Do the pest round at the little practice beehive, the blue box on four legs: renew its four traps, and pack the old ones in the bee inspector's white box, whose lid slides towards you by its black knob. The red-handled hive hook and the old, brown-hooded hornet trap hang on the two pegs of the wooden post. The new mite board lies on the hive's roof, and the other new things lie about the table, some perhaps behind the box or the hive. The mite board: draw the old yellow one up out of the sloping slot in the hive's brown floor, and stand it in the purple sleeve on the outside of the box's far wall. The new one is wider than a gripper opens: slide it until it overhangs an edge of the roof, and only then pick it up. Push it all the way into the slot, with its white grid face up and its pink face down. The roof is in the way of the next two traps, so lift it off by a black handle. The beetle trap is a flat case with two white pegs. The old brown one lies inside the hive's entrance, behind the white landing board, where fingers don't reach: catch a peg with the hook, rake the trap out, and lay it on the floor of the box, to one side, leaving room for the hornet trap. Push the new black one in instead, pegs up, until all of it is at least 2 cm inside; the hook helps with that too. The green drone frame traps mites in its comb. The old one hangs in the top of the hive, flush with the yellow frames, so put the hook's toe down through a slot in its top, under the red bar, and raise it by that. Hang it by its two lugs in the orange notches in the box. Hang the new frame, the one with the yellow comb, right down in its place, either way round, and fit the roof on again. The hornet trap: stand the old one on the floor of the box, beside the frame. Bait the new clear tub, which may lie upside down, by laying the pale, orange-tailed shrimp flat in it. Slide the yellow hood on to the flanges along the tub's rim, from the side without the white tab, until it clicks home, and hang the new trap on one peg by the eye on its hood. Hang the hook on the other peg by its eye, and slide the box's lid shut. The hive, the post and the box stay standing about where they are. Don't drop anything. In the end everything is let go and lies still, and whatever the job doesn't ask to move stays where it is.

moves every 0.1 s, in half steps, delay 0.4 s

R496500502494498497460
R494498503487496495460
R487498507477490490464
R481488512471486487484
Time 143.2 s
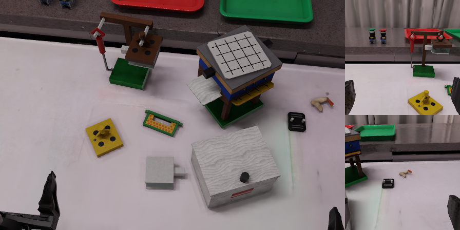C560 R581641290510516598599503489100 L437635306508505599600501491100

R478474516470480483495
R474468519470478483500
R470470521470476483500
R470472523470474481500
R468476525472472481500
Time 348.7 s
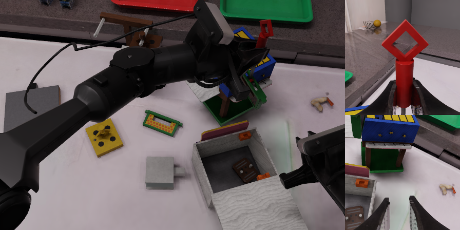C560 R560636320482555581592480534019 L540607346592515535536500407015

R498520438482490518500 L524554443500512496490
R488522447486488518500 L523552449500512496490
R483522455488490517500 L523548453500512496490
R482520462490492517500 L522548458500512496490
R479518472489492513500 L521550466500512496490
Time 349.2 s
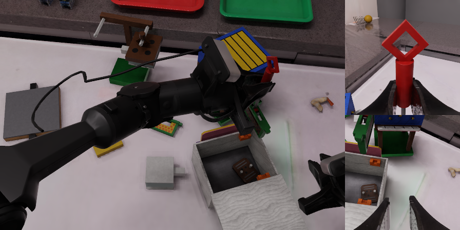C560 R563635309474560576591490540019 L543617336593516532532500405015

R480516480489492511500 L517550474500512496490
R480516484487492511500 L516548478500510496490
R480518486487492511500 L514544480500510496490
R478518486487490509500 L512538481499510494490
R477516488489490509500 L512536483499510494490
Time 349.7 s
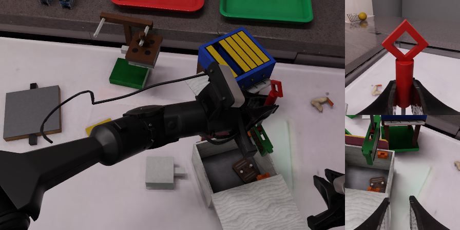C560 R564636304471558576591494540019 L545623331594516531531501405015

R481514490491492509500 L512536483497510494490
R487510493493496507500 L512534483497510494490
R493508495494498505500 L510530481499510494490
R498506498 L510522481499510494490
R498504498 L510518481499510494490
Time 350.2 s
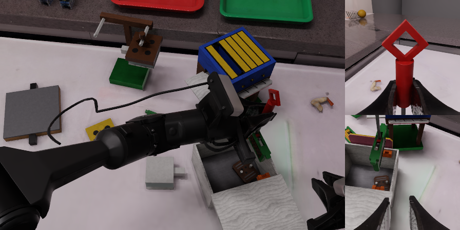C560 R562636303467559574591497542019 L545628331594516531531501405015

R500502500 L512516481499510494490
L512516481499510494490
L512516481499510494490
L508512483500510496490
L505502489500508496490
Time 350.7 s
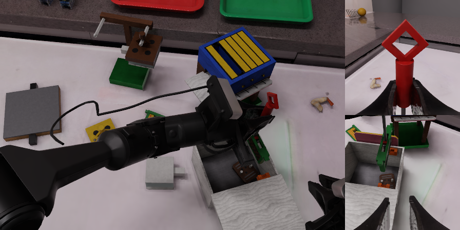C560 R561637303465560572590500544019 L545630331594516531531500405015

L503496494502504496490
L502496496
hold
hold
hold
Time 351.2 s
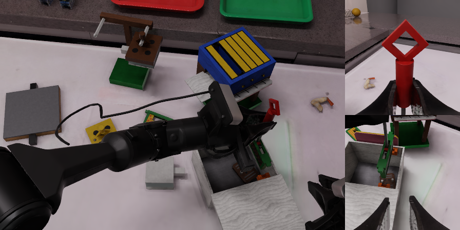C560 R561637302465560572590500543019 L547632328595514527527499404015

L500512500
L500522500
L500530500
L500532500
L502520500
L502516500
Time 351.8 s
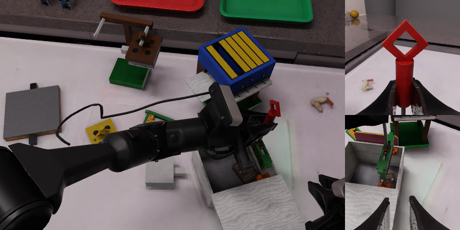C560 R561637302465560572590500543019 L547633328595514526527500404015

L502514498
L502516498
L502510498
L502510500
L502510500
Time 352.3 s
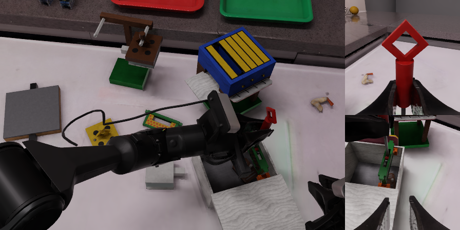C560 R561637302465560572590500543019 L546638328595514527527500404015

L502512500
L502510500500498498490
L502504500
hold
L500496498
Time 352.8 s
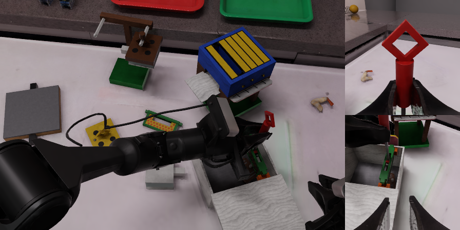C560 R561637302465560572590500543019 L547642328595515526527500404015

L500496498
L502496498
L502498498
hold
hold
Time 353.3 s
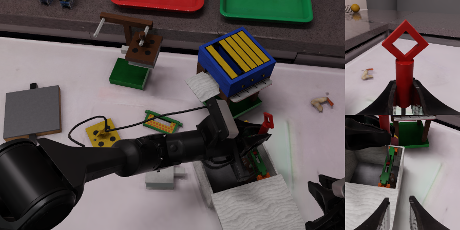C560 R561637302465560572590500543019 L547643328595514527528499404015

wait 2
L500506500
L500512502498500502490
L500512502
L500516502
L500518500
L500514500
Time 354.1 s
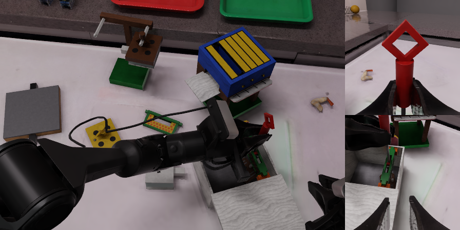C560 R561637302465560572590500543019 L547643328595514527528499404015

L498514500
L500516500502500500490
L500514500
L498512502
L498506500
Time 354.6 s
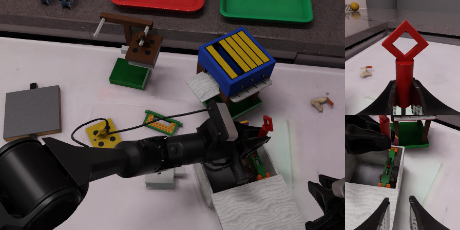C560 R561637302465560572590500543019 L547645328595514527528499404015

L500504500
L500504500
L500504500
L498504500
L500504500
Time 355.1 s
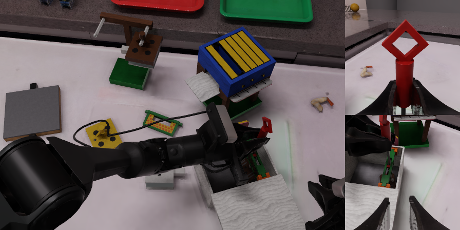C560 R561637302465560572590500543019 L547647328595514527528500404015

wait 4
L497500506
L495502513502504500490
L495502511
L495498513
L496494517502504498490
L498494516
L499494512
L501494506
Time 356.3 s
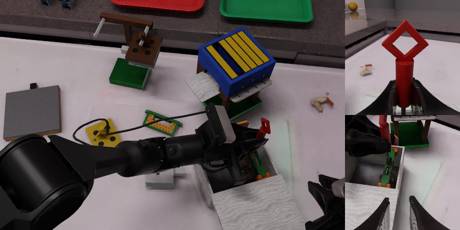C560 R561637302465560572590500543019 L546648329596514526526501403015

L500494504
L500494504
L500494504
L502496504
L502496502
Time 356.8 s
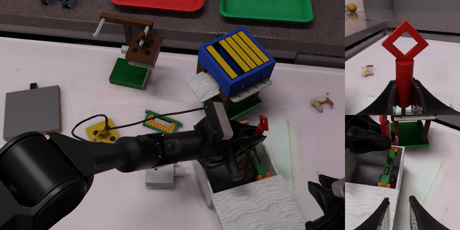C560 R561637302465560572590500543019 L546648330596514525525501403015

hold
hold
hold
L498494500
L496488498
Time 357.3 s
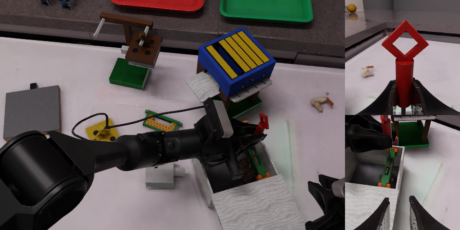C560 R561637302465560572590500543019 L546647331596513525525501403015

L496482498502500498490
L496476498
L496470500
L496468500
L498468500500500502490
L500466502500500504490
L500474502
L500484502
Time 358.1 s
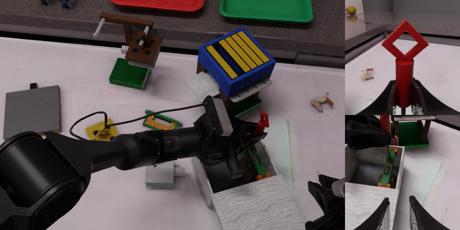C560 R561637302465560572590500543019 L546644330596512524524500403015

L498492502
L496494502
L498494502
L498494502
L498494502
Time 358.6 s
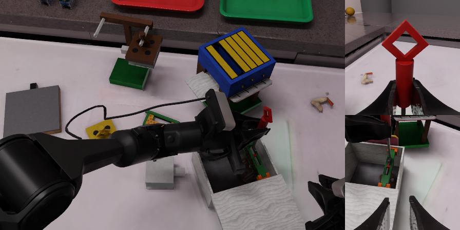C560 R561637302465560572590500543019 L546641330596513523523501403015

L498496502
hold
hold
hold
L498480500
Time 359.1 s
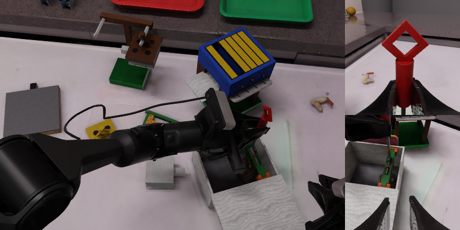C560 R561637302465560572590500543019 L546640331596514524524501403015

L498460498
L469456495498490500490
L443462492498482502490
L437480490498482502490
L426498502496478502490
L419508510496474502490
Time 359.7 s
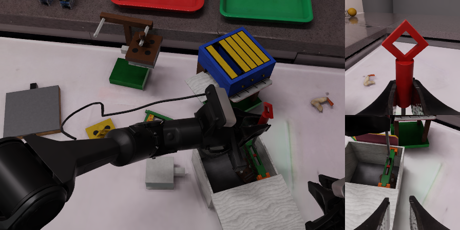C560 R561637302465560572590500543019 L545635330596513525525501403015

L415512515496472504490
L414516525496470504490
L415518531498468504490
L415522533498468504490
L418526539496470504490
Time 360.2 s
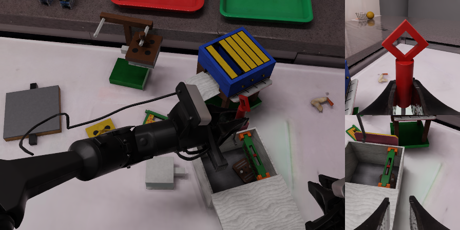C560 R561637302465560572590500543019 L530629330591513539539500408015

L418528543496470504490
L422532544496472504490
L425536548498472504490
L427538550498472504490
L429536552498474502490
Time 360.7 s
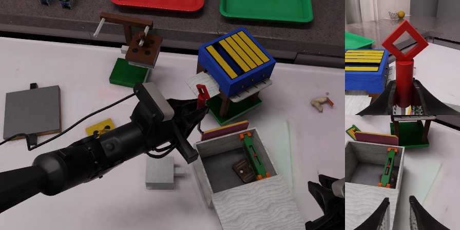C560 R561637302465560572590500543019 L513629337581513558558500419015

L431538553498474502490
L433544555498476502490
L435552555496476504490
L435556555496478504490
L435556555496478504490
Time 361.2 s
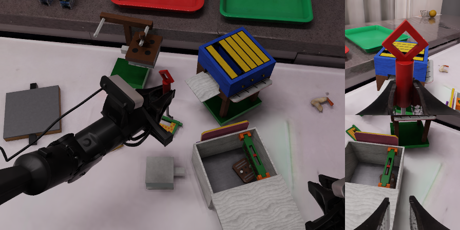C560 R561637302465560572590500543019 L497631347567513573574499433015

L437554553498480502490
L439552553498480502490
L437548555500480502490
L439546557500480502490
L439546557502480502490
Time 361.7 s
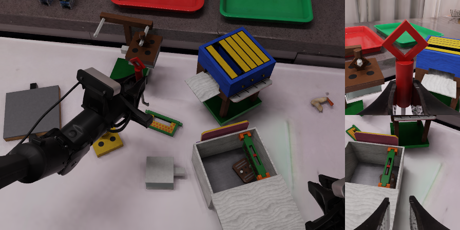C560 R561637302465560572590500543019 L483637358553515584585499447015

L439546555502482502490
L439544553502482504490
L439544551502482504490
L441544548502484504490
L446540544502486502490
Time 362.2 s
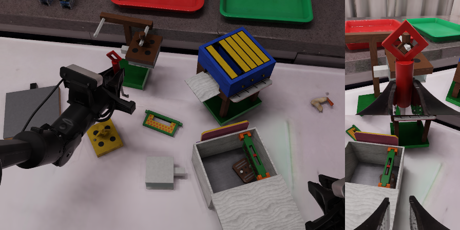C560 R561637302465560572590500543019 L470645369539515591592498461015

L465530530502492502490
L481522530
L491516533504498504490
L496514535
L499514526
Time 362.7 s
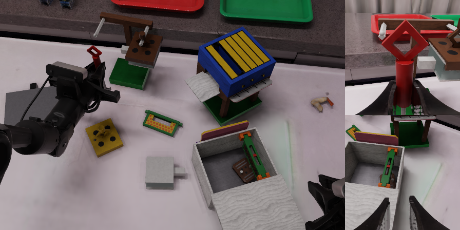C560 R561637302465560572590500543019 L458651378528516595596498472015

L500512522
L502510520
L506512519
L508512517
L508512517
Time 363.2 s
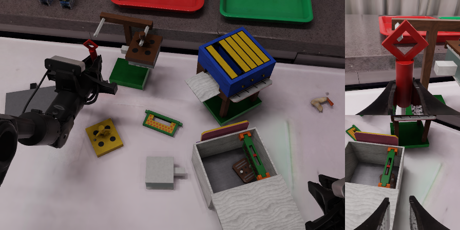C560 R561637302465560572590500543019 L457652384526513596597498474015

L508512515
L509512509
L506512503
L508510501
L508510499
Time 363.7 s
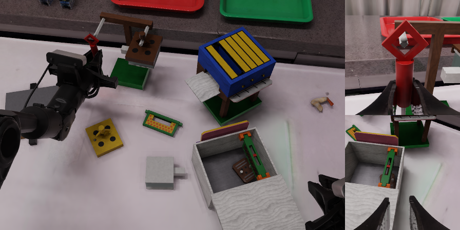C560 R561637302465560572590500543019 L457652388525514596597499475015

L508510499
L506510499
L506508499
L506504499
L506498499
L504496500
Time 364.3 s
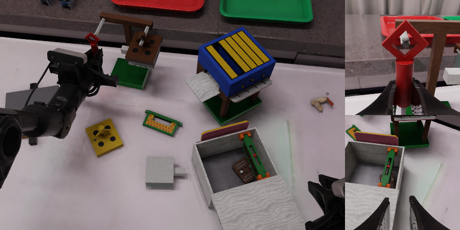C560 R561637302465560572590500543019 L457653389525515596597499475014

L502496500
hold
hold
hold
hold
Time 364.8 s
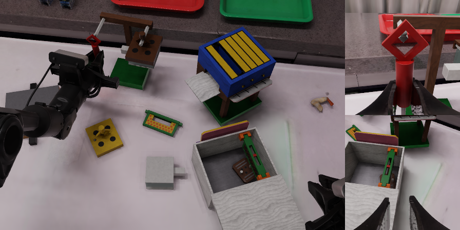C560 R561637302465560572590500543019 L457654389526515595596499474014

L501498506502498500490
L501498512
L499500510
L499502506
hold
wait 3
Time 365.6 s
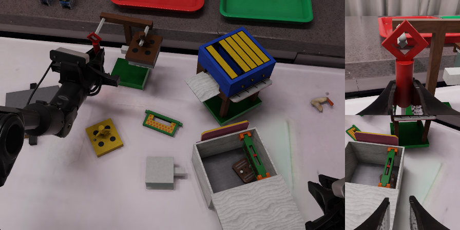C560 R561637302465560572590500543019 L458653390526513596596500473015

L499502506
L501500512502500498490
L501502510
L501502506
hold
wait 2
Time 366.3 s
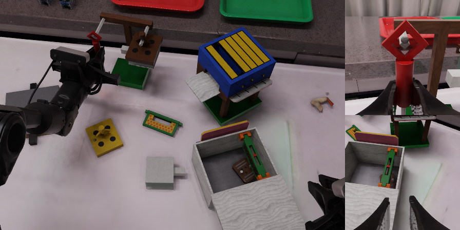C560 R561637302465560572590500543019 L458653392526513596597500474015

hold
L500496504
L503496510
L503496512502500500490
L503500514502500500490
L505504512
L505502512498500500490
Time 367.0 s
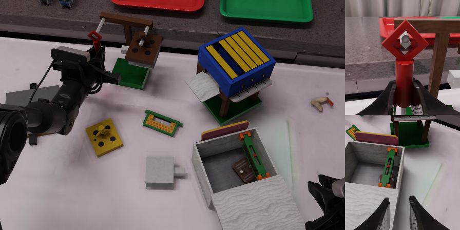C560 R561637302465560572590500543019 L458653392526512596597500474015

L505502510494500501490
L503504508492498501490
L503512506492498501490
L503514506494498501490
L500512504
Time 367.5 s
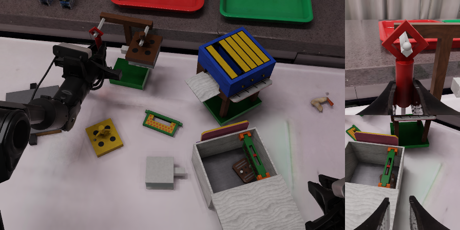C560 R561637302465560572590500543019 L458653395526511596597500474015

L500510502
L500506500
hold
hold
hold
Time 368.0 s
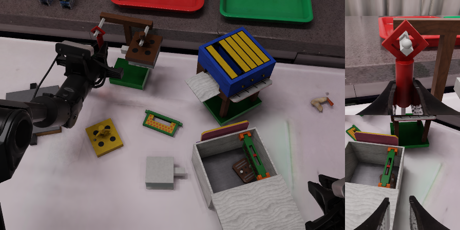C560 R561637302465560572590500543019 L459655396525513596597500474015

hold
hold
hold
hold
L500498500500500500521
L500498500500500500521
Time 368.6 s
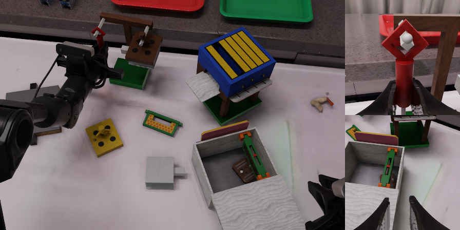C560 R561637302465560572590500543019 L459655396525514596597500475015

L500498500500500500515
hold
hold
hold
hold
L496498478498502500500
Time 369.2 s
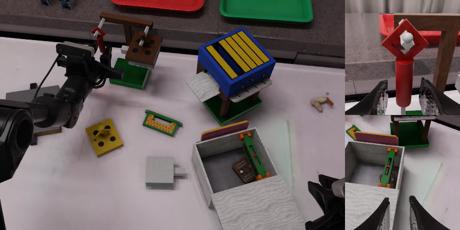C560 R561637302465560572590500543019 L459655396525515596597500475033

L490496457
L499480428486502503500
L513464410477504508500
L530450422467504511500
L546452437459504512500
L553464452453504513500
L551470465451502513500
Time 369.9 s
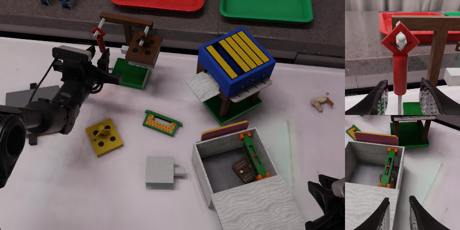C560 R561637302465560572590500543019 L458650387525519595597500475033

L550478477451500513500
L547484483449498513500
L543490490449496513500
L542492494447494514500
L538496502447494514500
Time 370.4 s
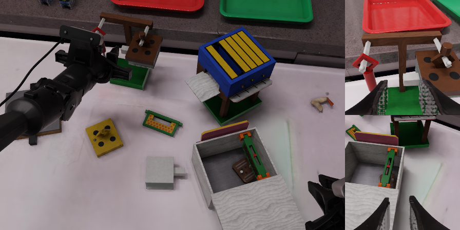C560 R561637302465560572590500543019 L469637378525545586596502471033

L537502506447492516500
L531504513455492513500
L524504516463492512500
L509514509475494509500
L498524500481494508500
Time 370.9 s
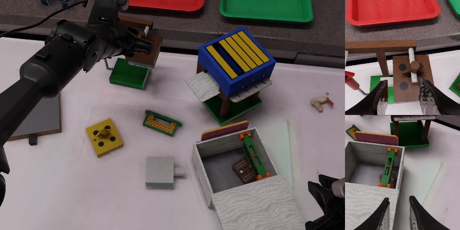C560 R561637302465560572590500543019 L479628380519569570596500473033

L491528495487496507500
L491526495491496507500
L489524495491498507500
L489524495490498505500
L489520495492498505500
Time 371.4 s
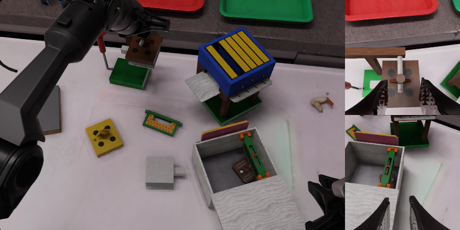C560 R561637302465560572590500543019 L484625383515578561597500476033

L492512497
L494506499
L496506498
L496504500
L498504500
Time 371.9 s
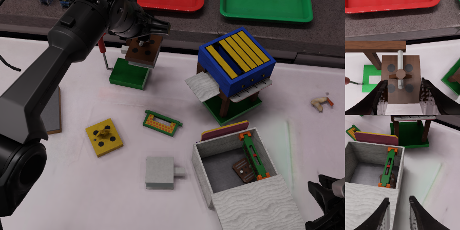C560 R561637302465560572590500543019 L483628382514580558597500476033

hold
hold
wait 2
L501516508
L504528516
L504524516
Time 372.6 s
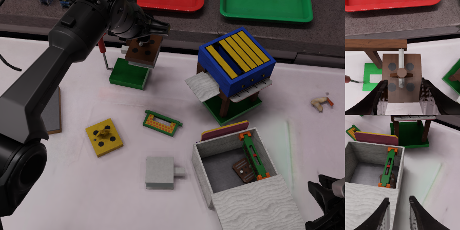C560 R561637302465560572590500543019 L483628382513580558597501477033

L506522517
L504518518
L504514518
L504512518502502498500
L501506514
L501502514
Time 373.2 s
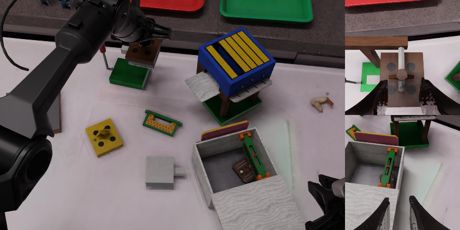C560 R561637302465560572590500543019 L484634384513581557597501476033

L504496516
L506496517506502497500
L508496517506502497500
L505492514506502497500
L505486510506502497500
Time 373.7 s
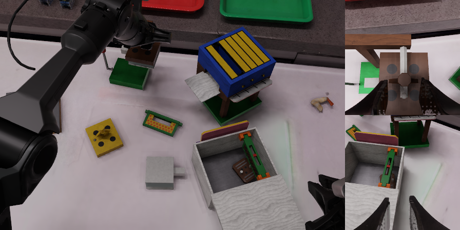C560 R561637302465560572590500543019 L484638385512582555597501477033

L505482508506502497500
L505480508506502497500
L505480508506502497500
L505482506506502497500
L502486504
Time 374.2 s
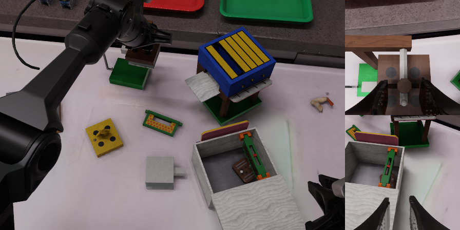C560 R561637302465560572590500543019 L484640386512583555597501477033

L502490504
L500490502
L500492500
L500494500
L500496500
